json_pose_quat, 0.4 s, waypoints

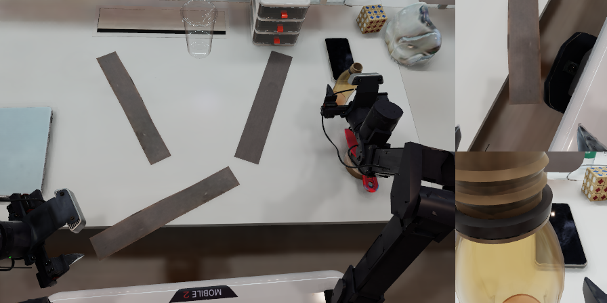R 504 -390 90, 96 1 -27, 2 -100 0, 86. L 154 241 163, 21 -44 -87, -90 -44 1, 86. Camera -3 10 859, 41 -10 -91, -8 -99 7
{"right": {"position": [0.504, -0.390, 0.090], "rotation": [0.004, -0.798, -0.007, -0.602], "gripper": 0.086}, "left": {"position": [0.154, 0.241, 0.163], "rotation": [0.137, 0.823, -0.510, 0.211], "gripper": 0.086}}

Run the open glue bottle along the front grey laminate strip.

{"right": {"position": [0.507, -0.391, 0.088], "rotation": [0.001, -0.801, 0.000, -0.599], "gripper": 0.034}, "left": {"rotation": [0.137, 0.822, -0.510, 0.211]}}
